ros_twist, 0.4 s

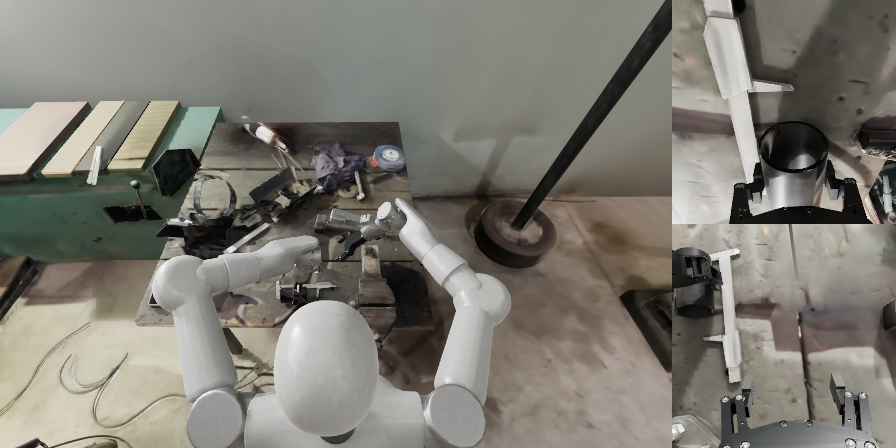R 554 -2 123, 4 64 -77, 100 -7 0, 69. L 422 157 35, -1 22 -97, -100 -7 -1, 55. Camera -87 -14 1081, 62 2 -79, 2 -100 -2

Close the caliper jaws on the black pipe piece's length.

right_twist: {linear: {x: 0.000, y: 0.000, z: 0.000}, angular: {x: 0.00, y: 0.00, z: 0.00}}
right_gripper: {position: 0.048}
left_twist: {linear: {x: -0.003, y: 0.039, z: 0.061}, angular: {x: -0.01, y: 0.00, z: -0.01}}
left_gripper: {position: 0.071}
